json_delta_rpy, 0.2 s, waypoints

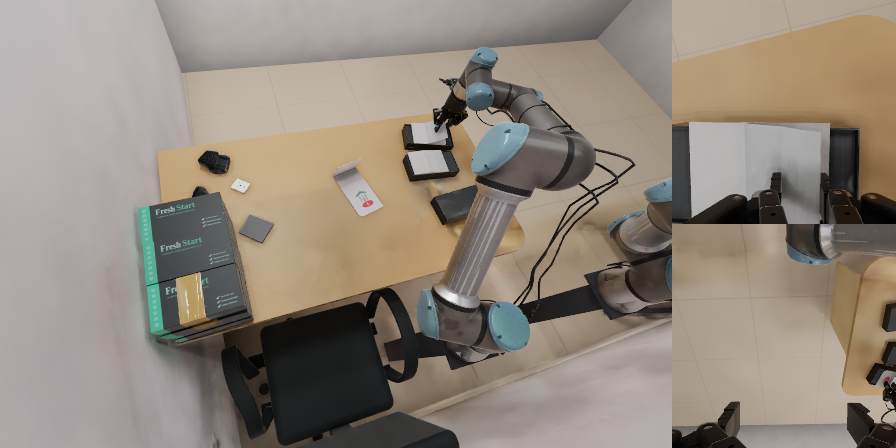R 262 -358 578, 49 0 -87, 0 100 0, 88. L 738 105 78, 0 1 -100, -20 -98 -1, 30. Camera 30 834 949, 39 -22 -89, -25 -96 12

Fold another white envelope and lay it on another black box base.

{"left": {"position": {"x": -3.6, "y": -20.6, "z": 36.4}, "rotation": {"roll": -0.1, "pitch": -0.1, "yaw": 0.0}, "grip": 0.34}}
